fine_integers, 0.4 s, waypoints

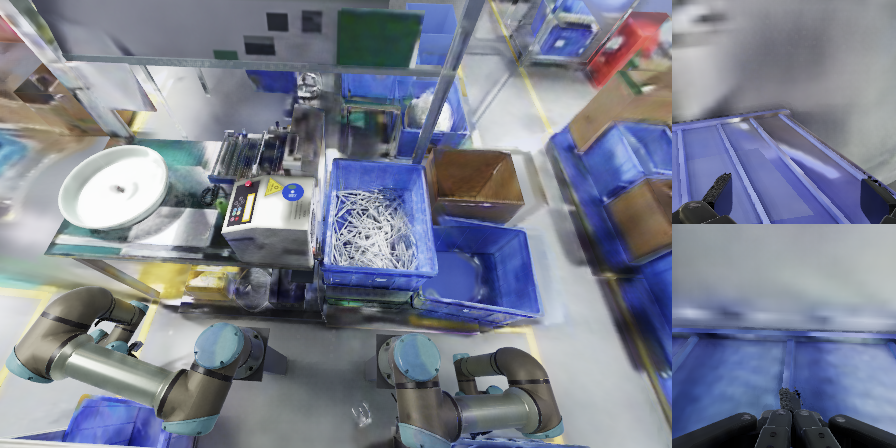R -248 -706 124, -56 5 -83, -1 -100 -5, 0. L -96 771 310, -43 -40 -81, -2 -89 45, 88. Camera -82 -46 1798, 48 2 -88, 5 -100 1
-24807,-70595,12413,-29514,-87,9024,0,-9571,77137,30960,26162,-1685,-5835,8760

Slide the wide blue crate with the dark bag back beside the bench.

-25929,-70666,12320,-29540,-195,9113,1,-9578,77132,30942,26177,-1690,-5826,8729
